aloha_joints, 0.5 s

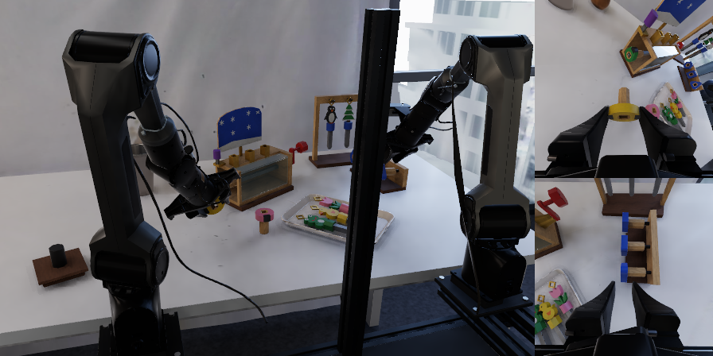R joints -21 105 -65 33 33 -45, 433 -332 109, 49 16 -85, 15 -98 -10, 26. L joints -27 84 -23 26 -15 -64, 293 151 92, 62 -37 -70, 2 -88 48, 49. Camera -578 232 528, 90 -20 -40, -22 -98 0
[-0.469, 1.461, -0.401, 0.445, -0.267, -1.119, 0.49, -0.358, 1.827, -1.135, 0.573, 0.569, -0.792, 0.26]

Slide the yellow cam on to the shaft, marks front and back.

[-0.006, 1.842, -0.618, 1.143, -0.790, -0.720, 0.06, -0.358, 1.827, -1.135, 0.573, 0.569, -0.792, 0.27]
